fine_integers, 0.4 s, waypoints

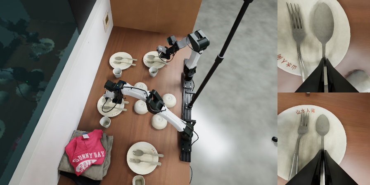R 244 -441 36, 61 -9 -79, 2 -99 13, 11. L 520 56 44, 18 -12 -98, 0 -99 12, 10. Camera 255 695 1252, 8 -52 -85, -99 -16 0
24414,-44056,3594,28626,892,9747,1074,51963,5559,4417,30076,173,2716,983

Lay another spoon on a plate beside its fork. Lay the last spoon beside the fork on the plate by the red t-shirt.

24358,-43574,3666,28726,850,9971,0,51914,6086,4005,30258,402,2576,0
